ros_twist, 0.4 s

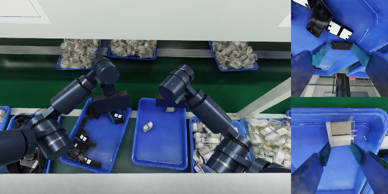R 435 -120 33, 1 0 -100, -7 -100 0, 43. L 389 143 26, -36 -8 -93, 21 -98 0, 54. Base. Head 0 62. Camera 154 2 695, 48 0 -88, 0 -100 -1

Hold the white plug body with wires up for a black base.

right_twist: {linear: {x: 0.000, y: 0.001, z: -0.001}, angular: {x: 0.00, y: 0.00, z: 0.00}}
right_gripper: {position: 0.000}
left_twist: {linear: {x: 0.000, y: 0.000, z: 0.000}, angular: {x: 0.00, y: 0.00, z: 0.00}}
left_gripper: {position: 0.052}
cmd_vel: {linear: {x: 0.000, y: 0.000}, angular: {z: 0.000}}
head: {pan: 0.00, tilt: 0.00}
